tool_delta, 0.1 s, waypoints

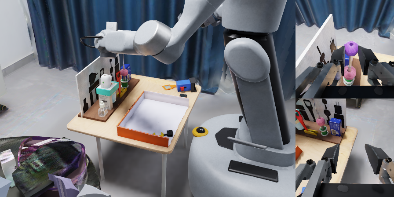R 100 546 1475, -83 55 5, 6 0 100, 46. L -124 552 1355, 11 47 87, 99 -2 -11, 24. Camera 756, -1 51 86, 100 1 0

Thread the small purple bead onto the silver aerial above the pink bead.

R499499501500500500501 L496498503500500500489
